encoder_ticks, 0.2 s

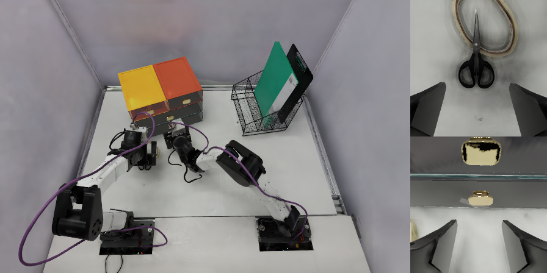R joints 54 138 82 43 32 6, 424 140 55, 91 36 -19, 37 -93 1, 62. L joints -10 76 38 -20 -5 -7, 286 272 62, 55 0 -84, -1 -100 -1, 84. Camera -162 9 970, 53 -1 -85, -2 -100 0
2664,3622,2982,2535,2412,2122,62,1940,2909,2484,1819,1991,1968,84

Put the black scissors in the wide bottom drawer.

2663,3620,2981,2538,2420,2121,62,1940,2911,2492,1811,1995,1975,84
